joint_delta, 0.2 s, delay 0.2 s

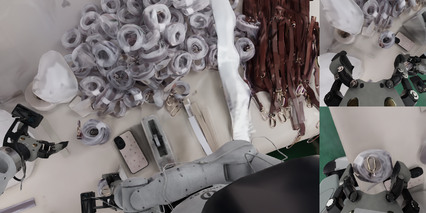R joints -50 -104 3 -80 -64 12 70, 193 274 46, 15 46 -87, 98 -21 6, 107. L joints 40 -1 -37 -106 8 -29 -43, 421 360 229, 41 -41 -82, -71 -71 0, 120. Camera 226 70 1002, 20 -7 -98, -34 -94 0

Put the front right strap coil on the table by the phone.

R482518498524505478438463 L500500500500500500500501
